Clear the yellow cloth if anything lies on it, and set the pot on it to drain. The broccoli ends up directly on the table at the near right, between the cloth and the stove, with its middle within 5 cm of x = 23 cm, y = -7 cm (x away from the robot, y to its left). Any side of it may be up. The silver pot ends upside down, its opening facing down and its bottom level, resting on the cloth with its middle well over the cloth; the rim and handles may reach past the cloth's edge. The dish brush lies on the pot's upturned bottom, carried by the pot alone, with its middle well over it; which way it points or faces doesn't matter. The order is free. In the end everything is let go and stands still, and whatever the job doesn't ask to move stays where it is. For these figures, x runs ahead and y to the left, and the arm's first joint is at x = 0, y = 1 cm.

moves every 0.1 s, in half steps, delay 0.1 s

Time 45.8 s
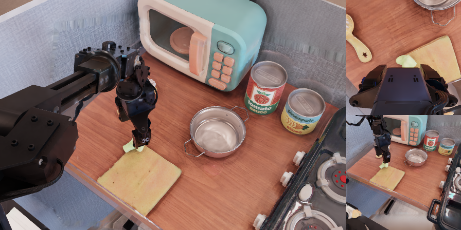C555 R487640341500600501457499590052

R507542495
R505540495
R503532495
R501524496
R502512498
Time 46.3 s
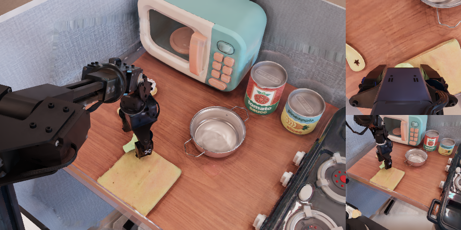C555 R488648340500600501457499590052

R504504499
hold
hold
R502502498500500500494
R502502498500500500494
R502500500500500500487
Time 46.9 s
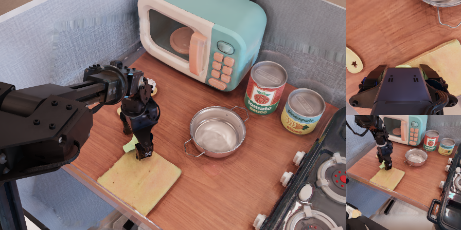C555 R488649340500600501458499591048

R500500500498500500487
R500502500498500500487
R500500500500500500487
R500500500500500500494
R500500500500500500494
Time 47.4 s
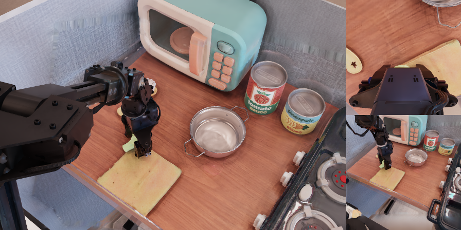C555 R488649340500600500458500591037

R500500500500500500494
R500500500500500500504
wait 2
R510480488500490500500
R521460478500482500500
R543458452502468500500
R559468429502454500500
